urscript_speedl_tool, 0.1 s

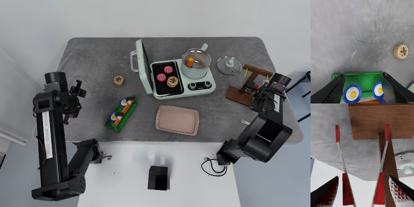R 506 728 475, 30 74 59, -88 -1 47, 64. L -328 639 364, -9 87 49, 33 -44 84, 45. Camera 860, -1 87 49, 100 1 0

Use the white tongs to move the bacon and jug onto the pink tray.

speedl(in_tool([-0.002, -0.001, 0.007, 0.00, 0.00, 0.00]), a=5) # right
rq_move(65) # right
speedl(in_tool([0.000, 0.000, 0.000, 0.00, 0.00, 0.00]), a=5) # left
rq_move(122) # left
